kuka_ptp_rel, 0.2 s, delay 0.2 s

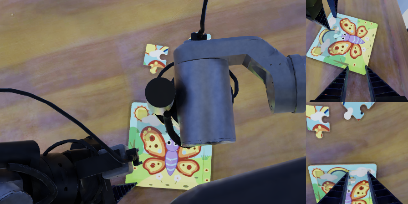R joints -52 -32 70 -102 -43 85 9, 282 -72 15, 14 -5 -99, -33 -94 0, 42. L joints -31 58 -68 -107 79 30 141, 216 56 16, -2 -68 -73, -100 0 4, 39. Camera 149 33 888, 20 -5 -98, -26 -97 0

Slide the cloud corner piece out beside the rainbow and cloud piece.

R: PTP_REL {A1 -0.13, A2 -0.36, A3 -0.05, A4 -0.83, A5 -0.02, A6 0.32, A7 0.21}
R: GRIP(33.0)
L: GRIP(39.3)
